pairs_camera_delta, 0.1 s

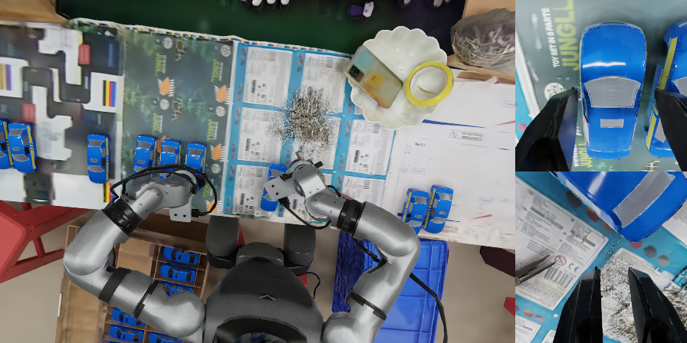R 101 -9 783, 0 -17 99, -49 -86 -15, 19. L -165 11 782, -1 -17 99, -99 -12 -3, 55. Camera 804, 0 18 -98

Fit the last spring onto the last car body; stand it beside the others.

R: position x=+0 y=+1 z=+4 rotation rx=-0.4 ry=+0.0 rz=-0.4 grip=+1 | L: position x=+4 y=+4 z=-12 rotation rx=-0.4 ry=+0.6 rz=-0.2 grip=-1
